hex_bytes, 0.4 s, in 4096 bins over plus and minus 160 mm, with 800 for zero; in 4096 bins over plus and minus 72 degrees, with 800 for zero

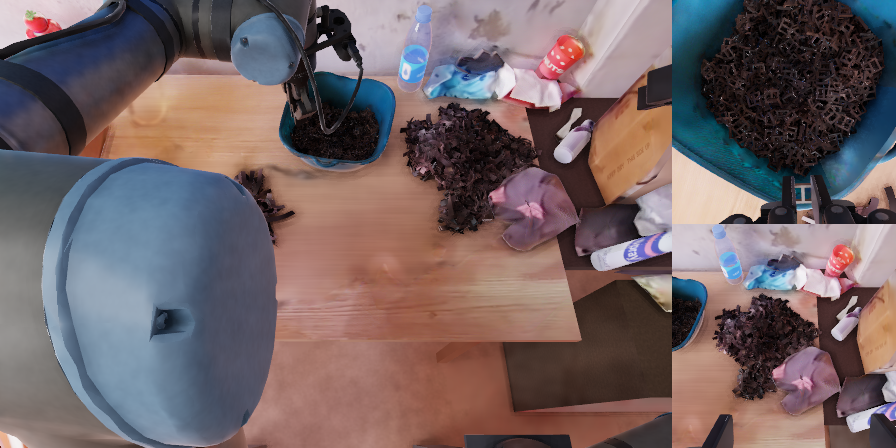R 338 320 287, -1 86 51, 100 0 1, 88. L -66 615 515, 0 100 0, 40 0 -92, 14. Camera 753, 0 90 43, 100 0 0

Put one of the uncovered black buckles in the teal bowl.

800800800800800800000AE7734A35805803775FFF
